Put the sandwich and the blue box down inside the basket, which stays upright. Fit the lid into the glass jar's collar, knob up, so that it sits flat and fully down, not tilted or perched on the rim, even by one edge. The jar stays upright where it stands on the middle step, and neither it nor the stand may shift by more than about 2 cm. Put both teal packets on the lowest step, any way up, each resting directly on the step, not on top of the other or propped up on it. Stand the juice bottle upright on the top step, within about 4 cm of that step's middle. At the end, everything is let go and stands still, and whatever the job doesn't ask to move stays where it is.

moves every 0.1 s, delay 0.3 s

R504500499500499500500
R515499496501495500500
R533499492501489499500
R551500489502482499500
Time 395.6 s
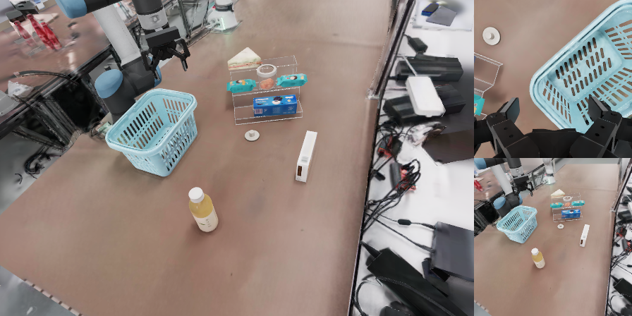C549 R433617442500600500410500456085

R568505490502477498500
R583511492503473498500
R596521498504471498500
R604531506504469498500
R608542517504468498500
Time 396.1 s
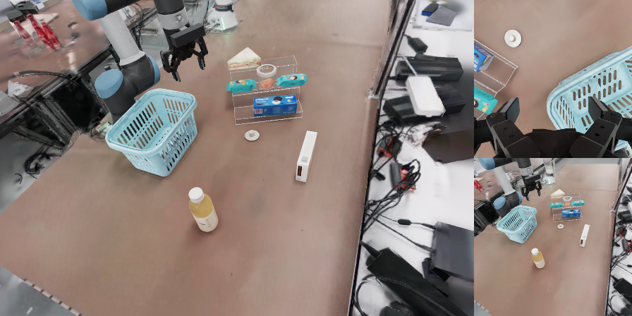C549 R456618438502600503426503433085

R607552527504468498500
R601560536504469498500
R591563542503471498500
R578562545503474498500
R562557544503478499500
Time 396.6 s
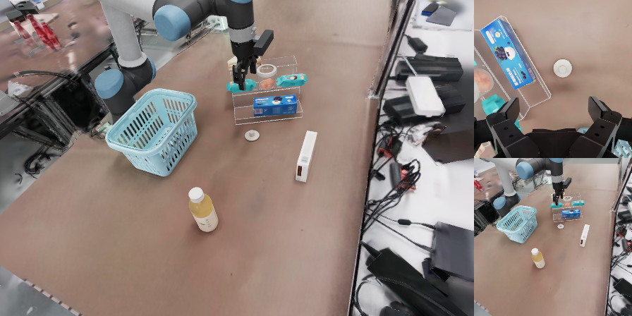C549 R504636446502599510466510407085

R544546537502484499500
R526531524501490500500
R511515511501496500500
R503505503
R499502502
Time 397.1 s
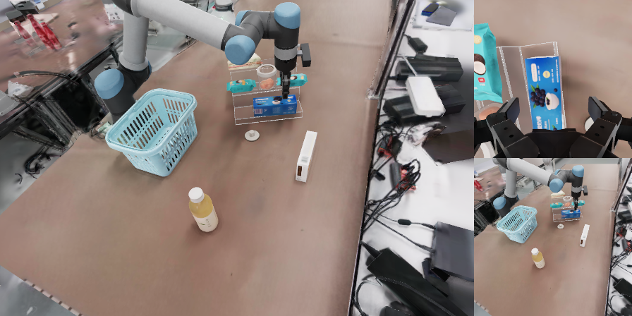C549 R530659464501599513496513401085

R499502501
R499502501
R499502501
R499502501
R499502501
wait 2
R497505502499499500488
R494510504498499500488
R492513505497499500490
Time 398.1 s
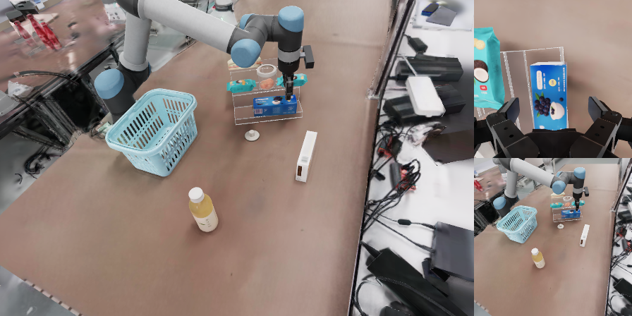C549 R530660465500599514497514401085

R492511505
R492510504497500500500
R493509504
R494510504497500500500
R495510503
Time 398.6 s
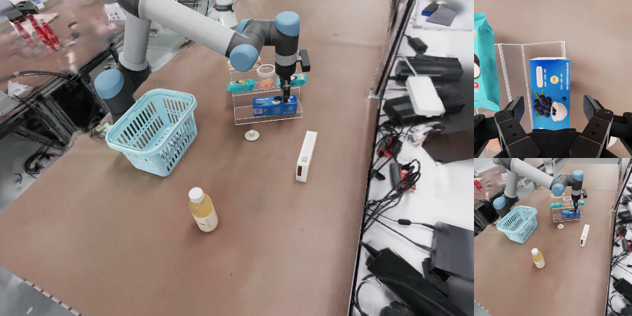C549 R528665466500599512498512401074

R497511502
R499513501
R500513501
R500512501
R499509501
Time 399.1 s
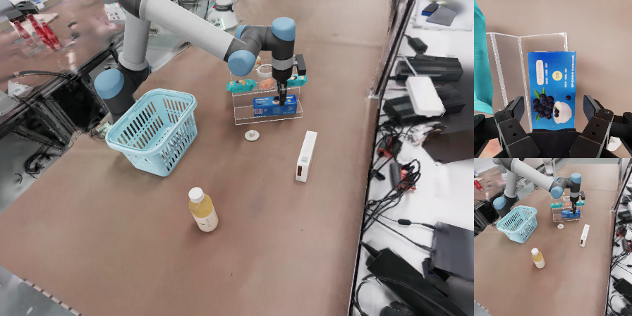C549 R525671468500600509499509400074

R500507501
R500505500
R500504500
R500502500
hold
